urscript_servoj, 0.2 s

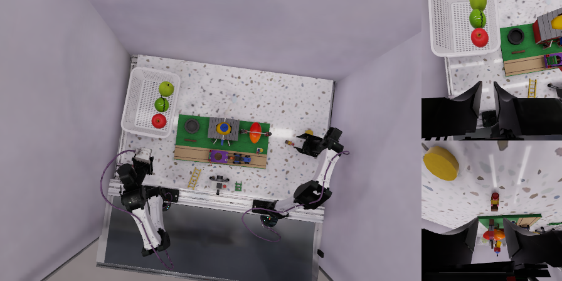R joints -24 117 93 -67 -15 74, 370 -388 74, 8 24 -97, -99 16 -4, 50. L joints 25 47 61 -60 24 23, 205 338 238, 75 -9 -65, -12 -99 -1, 25. Camera 274 52 1429, 4 1 -100, 13 -99 -1
servoj([-0.4270, 2.0484, 1.6201, -1.1730, -0.2613, 1.2892]) # right
rq_move(108) # right
servoj([0.4450, 0.8145, 1.0701, -1.0537, 0.4166, 0.3949]) # left
rq_move(180) # left

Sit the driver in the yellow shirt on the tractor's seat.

servoj([-0.4320, 2.0636, 1.5855, -1.1655, -0.3035, 1.3078]) # right
